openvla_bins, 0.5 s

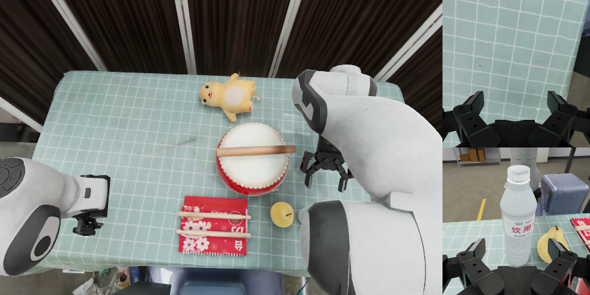R 297 115 686, -11 99 14, -99 -11 5, 85. L -333 166 659, -1 37 93, 8 93 -37, 85. Camera 827, 1 -37 -93

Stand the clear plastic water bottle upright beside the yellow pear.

129 116 127 128 128 128 254 128 128 128 128 128 128 255
